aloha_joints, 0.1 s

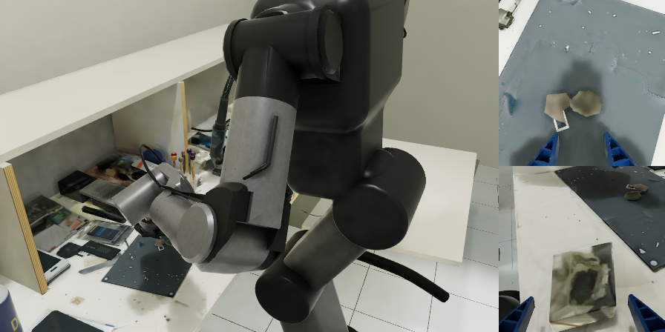R joints -11 -56 66 -88 17 -28 -57, 184 -75 39, 19 87 -46, 98 -21 1, 73. L joints 5 37 -19 -111 -129 -53 -53, 299 158 58, 35 -48 -80, -80 -60 1, 33. Camera -274 761 702, 44 -76 -48, -86 -50 2
[0.080, 0.653, -0.326, -1.934, -2.245, -0.932, -0.932, 0.33, -0.192, -0.976, 1.152, -1.532, 0.303, -0.491, -0.986, 0.72]

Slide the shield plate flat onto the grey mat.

[0.080, 0.639, -0.336, -1.936, -2.279, -0.945, -0.955, 0.34, -0.184, -0.999, 1.148, -1.562, 0.298, -0.482, -0.981, 0.74]
